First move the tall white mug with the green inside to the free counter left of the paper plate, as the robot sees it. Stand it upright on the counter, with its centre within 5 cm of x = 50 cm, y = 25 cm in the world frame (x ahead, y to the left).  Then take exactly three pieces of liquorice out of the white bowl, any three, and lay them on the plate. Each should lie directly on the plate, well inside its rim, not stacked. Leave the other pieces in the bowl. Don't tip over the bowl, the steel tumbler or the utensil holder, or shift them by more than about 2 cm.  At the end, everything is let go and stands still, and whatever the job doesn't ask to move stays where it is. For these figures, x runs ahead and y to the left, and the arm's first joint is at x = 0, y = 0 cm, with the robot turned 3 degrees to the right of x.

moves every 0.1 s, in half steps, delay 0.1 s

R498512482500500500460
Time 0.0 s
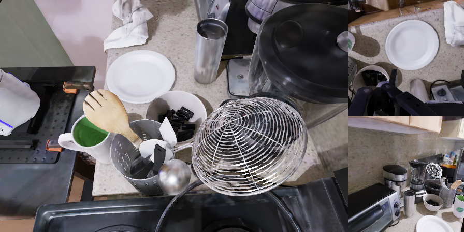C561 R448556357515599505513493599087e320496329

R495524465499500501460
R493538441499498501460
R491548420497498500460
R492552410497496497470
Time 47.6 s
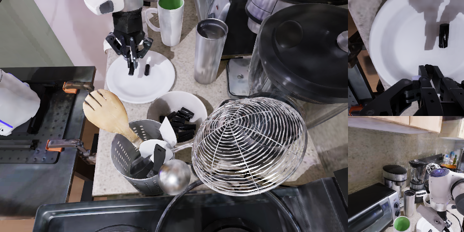C561 R467623359494598481598503483014e390478338

R488536513498500493490
R488534513497500494490
R490526513
R493524510
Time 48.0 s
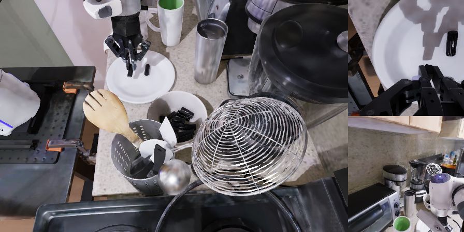C561 R465627360494598480598502482014e393479339

R496522507
R499522504
R499522504
R499522504
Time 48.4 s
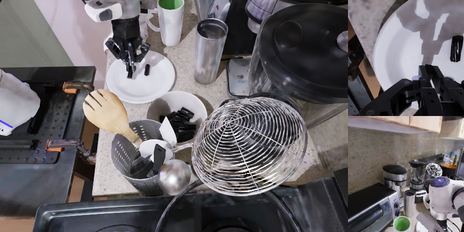C561 R464630361494598480598502482014e395480339

R500516503
R501510501
R501506501
R503502500
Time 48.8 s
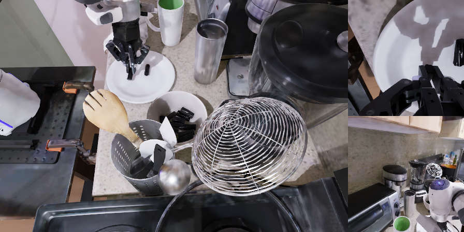C561 R464632361494598480598502482014e397480340

R503502500
hold
hold
hold
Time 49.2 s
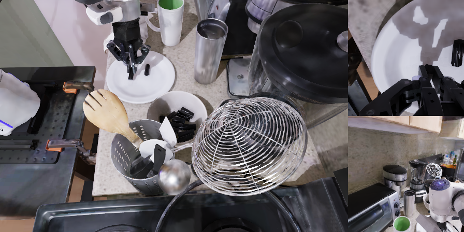C561 R465632362496598479598501483014e397480340

R496502499
hold
hold
hold
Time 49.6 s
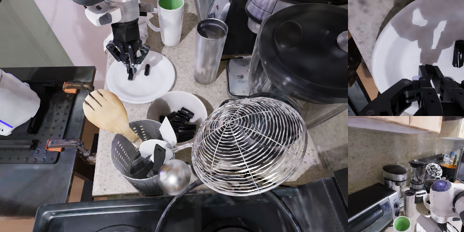C561 R464633362496598479598500483014e397480340

hold
hold
R500498500501500499517
R500498500501500499517
R501476499500500500517
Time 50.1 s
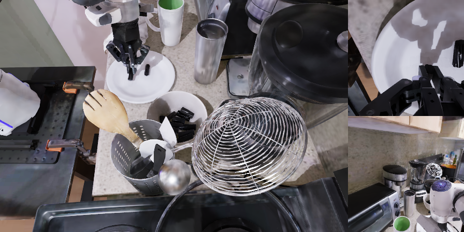C561 R464633362497598480598500482018e397480340

R500456497500500500508
R522432474504508498517
R537412453510516498517
R551418432513520498515
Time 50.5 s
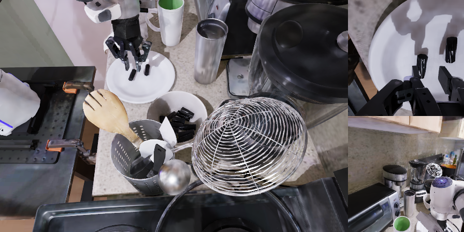C561 R467628361499598481598498480038e394479339

R556430424514522497505
R556448427514522500500
R536468451511514503500
R539476457511514503500
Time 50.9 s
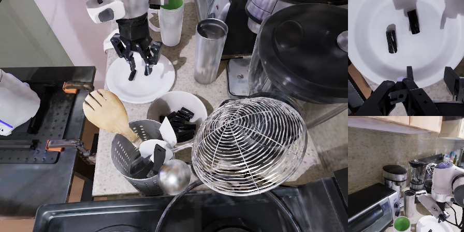C561 R476619349501599488595495468048e387478335

R543478455513516501500
R553474448516520501500
R543480458513514501500
R549484455513514501500
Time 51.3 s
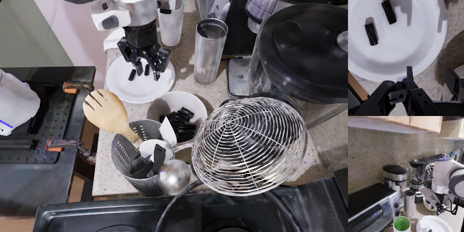C561 R482615341503600493591494459048e388478333

R553488454514514503500
R562490446518516501500
R551496461514512503500
R554500455514512503500
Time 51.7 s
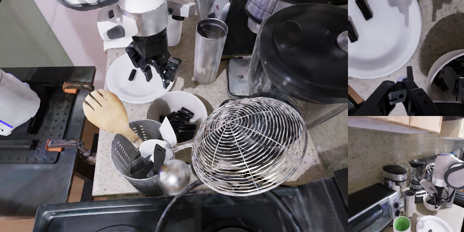C561 R489612333505600498587494450048e389478331

R558502456516514501500
R563502452517514500500
R556504459514512500500
R549516466514508500500
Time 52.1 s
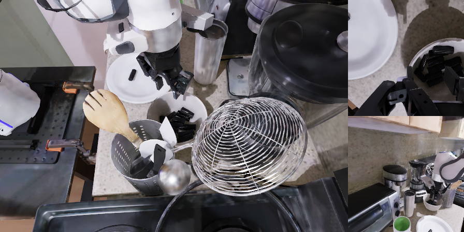C561 R496611325508600503582495443048e394479330

R543526478516506498500
R539532485517504497500
R536532485515502495500
R532528489513502495500
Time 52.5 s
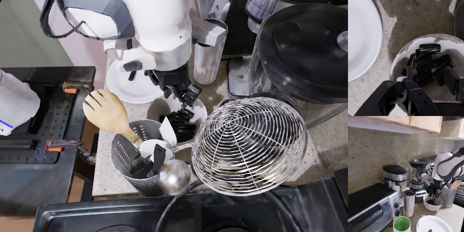C561 R501613320510599508579497439048e398480328

R527526495511500497500
R523524500511498497500
R521524504511498497500
R518526504510496496500
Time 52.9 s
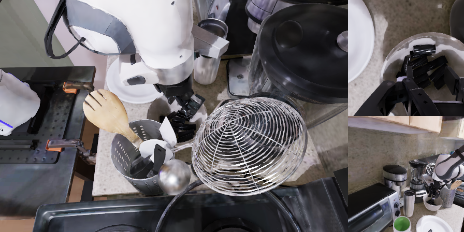C561 R503616318512599512578498437048e402482327

R517526505510496496500
R516522507508496497500
R513516510507498498500
R513510512506498500500
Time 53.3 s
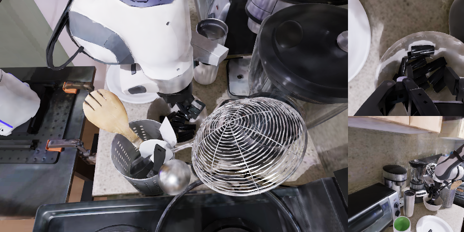C561 R504618317514598514578498437048e404482327

R513508512506498500500
R513506512506496500500
R513506512506498500500
R512506511
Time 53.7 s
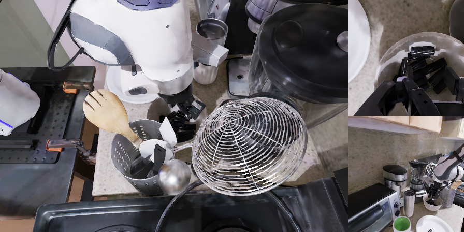C561 R504619317514598515578498438048e405483327

R507506507
R503504503
hold
hold
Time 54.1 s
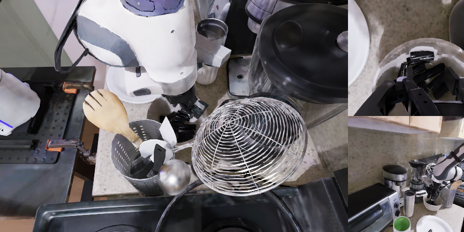C561 R505620318514598516578499438048e406483327

R497496500
R496496502
R496496502
R496498502
R496498502
R496498502
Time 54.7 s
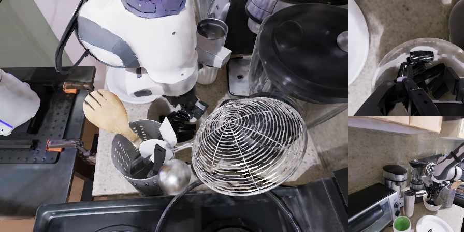C561 R506620318514598516579499438048e406484326

R497496500
hold
hold
hold
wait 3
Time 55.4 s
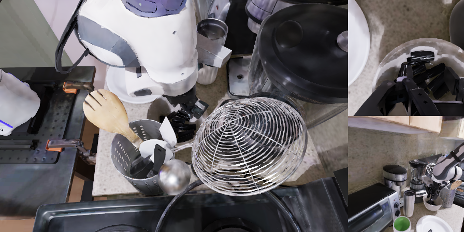C561 R505620318514598517579500438048e406483327

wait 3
R500518503
R500534506
R502534504
R506540506
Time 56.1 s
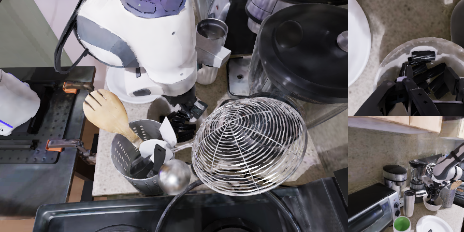C561 R505620318513598517578500438048e406484326

R511542505
R514540505
R517538505
R518536504
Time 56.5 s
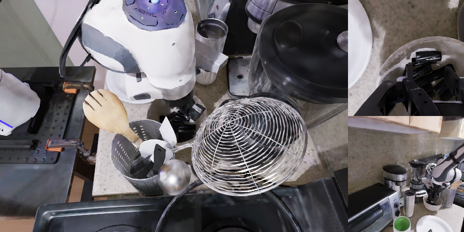C561 R504624319512598518578502438048e409485326

R520534502497498494500
R520532502497498494500
R520532502
R520532502
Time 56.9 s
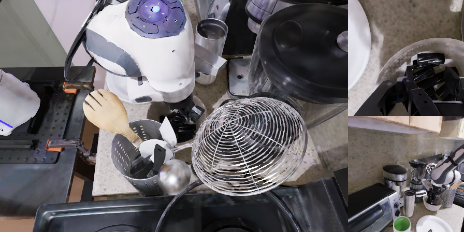C561 R504627320512598517579502438048e411486326

R521532501
R521526501
R521522501
R521516501
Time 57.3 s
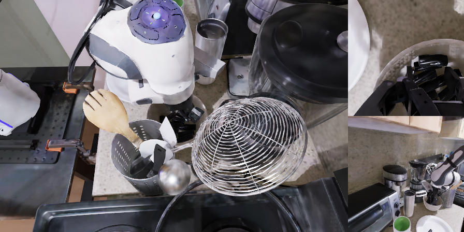C561 R504629320512598517579501439048e412487326

R521514498
R521514498
R520514500
R517514500
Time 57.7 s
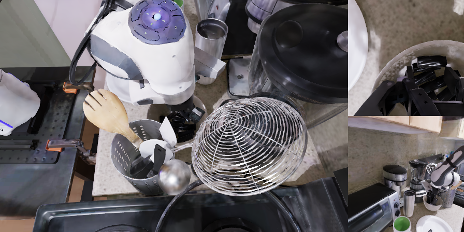C561 R505630320513598517579501439048e413487326

R511510500
R506506500
hold
hold
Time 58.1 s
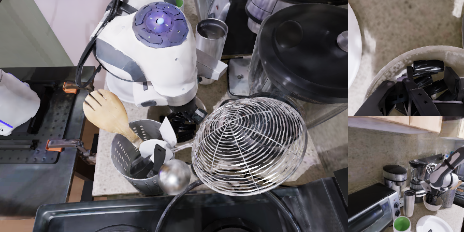C561 R507632320514598516579499439048e415488326

R500496500
R497496500
R497496500
R497496500
R497498500
R497498500
R497498500
R497498500
R497498500
R497498500
R497498500
R497498500
R497498500
R497498500
R497498500500500500460
R496498502500500500460
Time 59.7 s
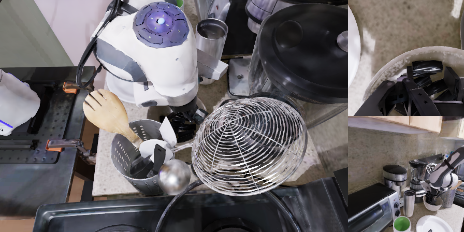C561 R507632320514598516579499439047e415488326

R496500502500500500460
R496500502500500500463
R497502500500500500463
R499502501500500500463
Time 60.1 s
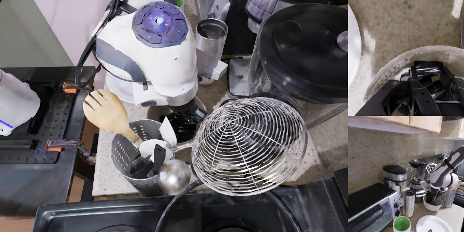C561 R507631320514598516579499439037e415488326

R499486499
R497470494
R494450492499500501490
R489436492
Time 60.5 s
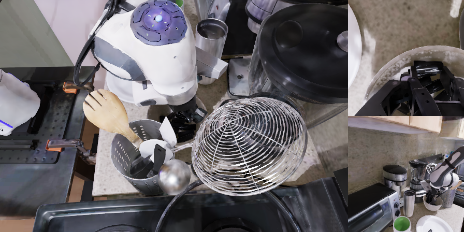C561 R507630320515598516579498439037e414487326

R480422492492500511490
R476412493486500517490
R476422496485502516490
R483434500488502513490
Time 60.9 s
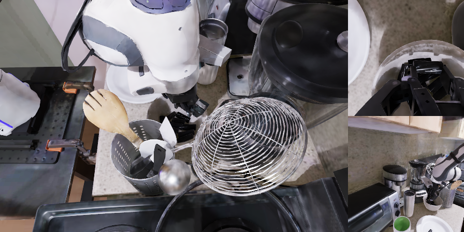C561 R506621319512598515580499440037e407484327

R489460497490504510490
R493482493492504509490
R496498490493504507490
R498504490494504506490
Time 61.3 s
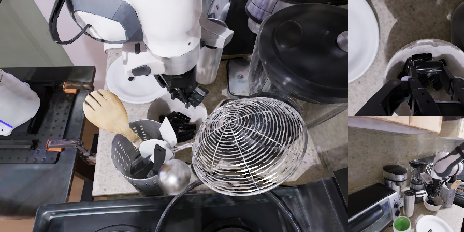C561 R503612320509599511580499440037e401481328

R500504492494504506490
R500504492494504506490
R503504494496502504490
R506502497
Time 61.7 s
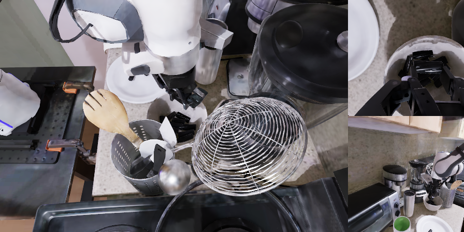C561 R503612319507599509580500439037e401481328

R507502498
R507502498
R506504497
R504504498
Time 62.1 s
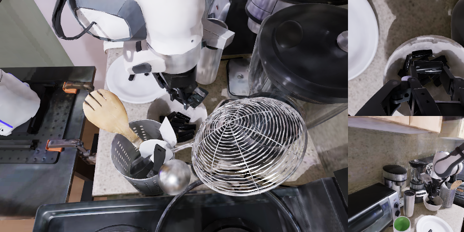C561 R503612319507599508579500439037e401481328

hold
hold
hold
hold
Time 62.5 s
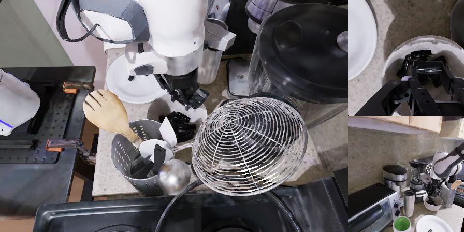C561 R503613319506599508579500439037e402482328

hold
R485490510497500500490
R469480518
R447476535492500503490
R426472551489500503490
R419474556489500503490
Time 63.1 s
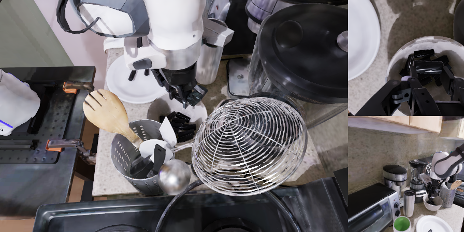C561 R501612321505600505580500439037e400481329

R417490564493502502490
R417506567496502502490
R419518564
R426532565499500501490
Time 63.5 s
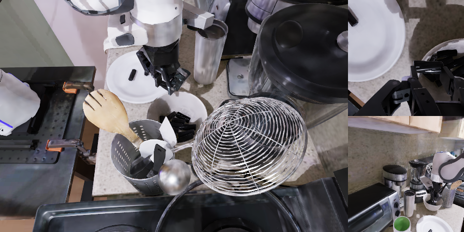C561 R492611330502600501580500439037e393479331

R438542565
R448548563
R452554562498502496490
R456556558
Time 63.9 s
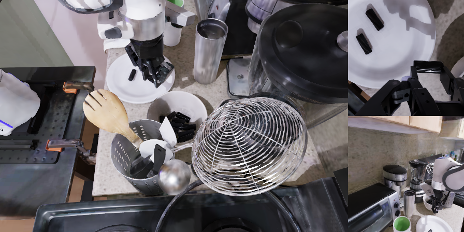C561 R483618340499600501580502440037e391478332

R463554553500502497490
R475542537
R484540526
R492538517
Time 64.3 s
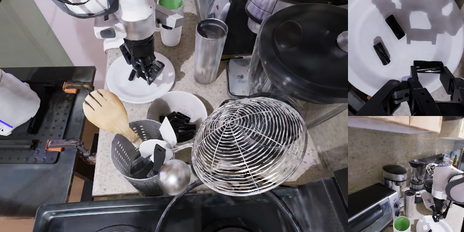C561 R477624347497600500580502440037e393479334

R493538513
R493534513
R495526511
R497522511
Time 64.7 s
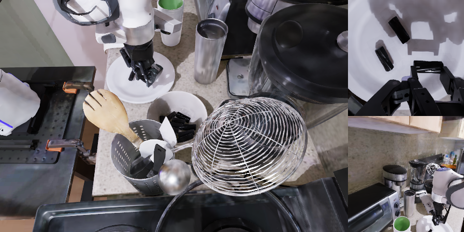C561 R476629349497600500579502439037e397480335

R500522508
R499522507
R499524507
R497522506
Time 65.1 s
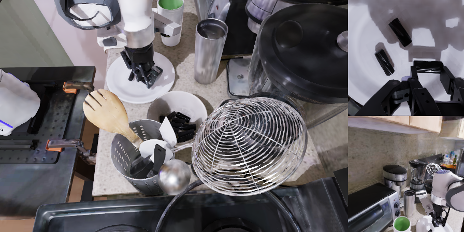C561 R476632349497600500579502439037e400481335

R499516504
R500510506
R500506506
R502502504
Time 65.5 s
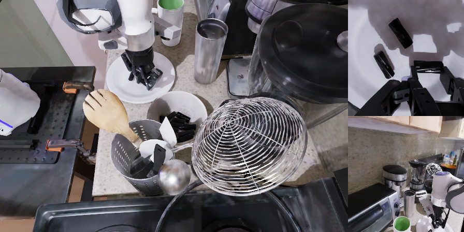C561 R475634349497600500579502439037e402481335

R502502504
R502502504
R499502504
R494502503
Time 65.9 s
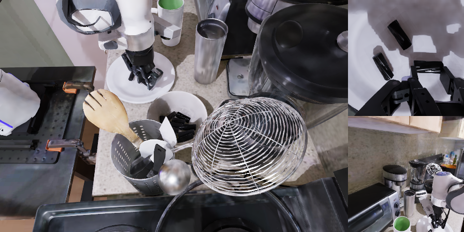C561 R476634350499600500579501439037e402481335

R496502502
hold
hold
R501498499
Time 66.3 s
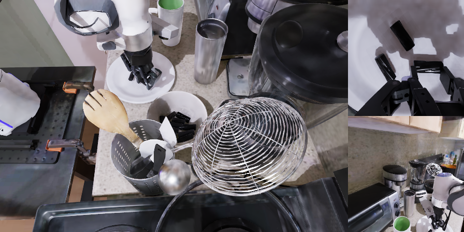C561 R475635350500600501579501439037e402481336

R501496499
R501498499
R501498499
R501498499
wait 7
R501498499499500501514
R500498500499500501512
